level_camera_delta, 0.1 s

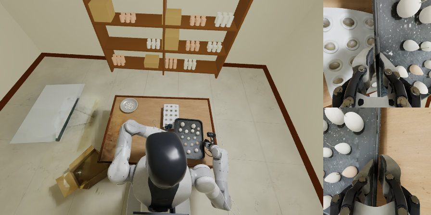R 401 1306 450, -23 72 66, 94 34 -4, 7. L 121 1309 495, 42 84 36, 91 -41 -9, 7. Camera 1452, 0 84 54, 100 0 0

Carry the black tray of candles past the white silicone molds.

R537502492500502500493 L538501496499502500493
